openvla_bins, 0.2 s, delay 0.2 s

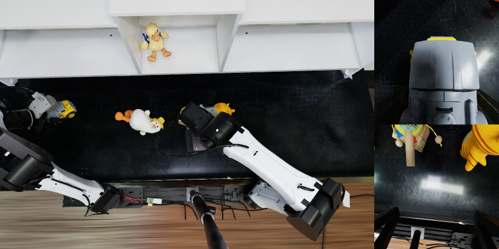R 65 51 739, -2 13 99, 99 -11 3, 91. L -468 -37 823, 47 -15 87, 63 74 -21, 60. Camera 870, 2 -25 -97

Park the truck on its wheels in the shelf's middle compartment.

128 128 128 128 128 128 255 128 128 128 128 129 128 54
